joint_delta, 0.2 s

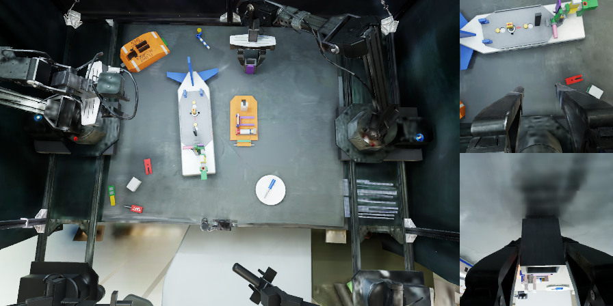R joints -41 40 -15 20 80 44, 237 -76 30, -41 2 -91, -1 -100 -1, 40. L joints -5 -49 39 3 71 -5, -3 267 258, 0 -48 -88, -100 0 0, 36. Camera -248 -16 963, 18 0 -98, 3 -100 0

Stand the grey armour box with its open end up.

R504500500500500497460 L500500500500500500501
